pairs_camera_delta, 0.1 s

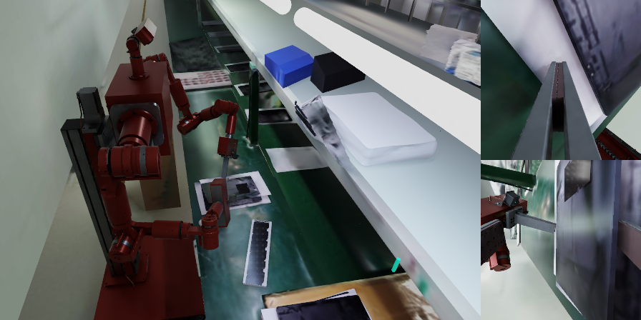R -52 126 1341, 15 -22 96, 11 97 20, 93. L -73 68 1505, -14 99 5, -24 1 -97, 0. Camera 925, 0 -83 -56

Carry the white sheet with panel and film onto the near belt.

R: position x=+2 y=-8 z=+10 rotation rx=+0.0 ry=+0.2 rz=-0.3 grip=+1 | L: position x=+0 y=+1 z=+2 rotation rx=+0.4 ry=-0.2 rz=+0.0
